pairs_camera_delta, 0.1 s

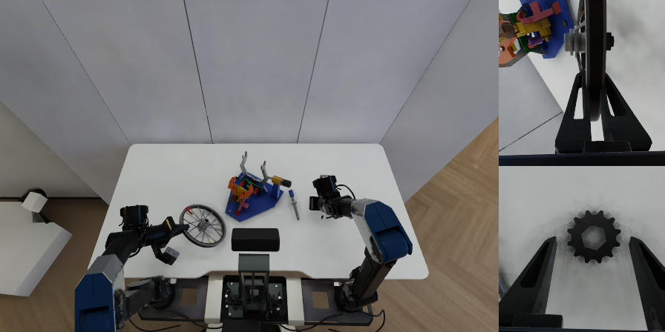R 277 145 1017, 3 8 100, 100 4 -4, 62. L -219 213 883, 68 0 74, -53 70 48, 12. Camera 951, -1 -57 -82

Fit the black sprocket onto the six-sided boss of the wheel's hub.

R: position x=+2 y=+7 z=+15 rotation rx=-0.4 ry=+0.0 rz=+0.2 grip=-1 | L: position x=+0 y=+0 z=+0 rotation rx=+0.1 ry=+0.0 rz=+0.0 grip=-12
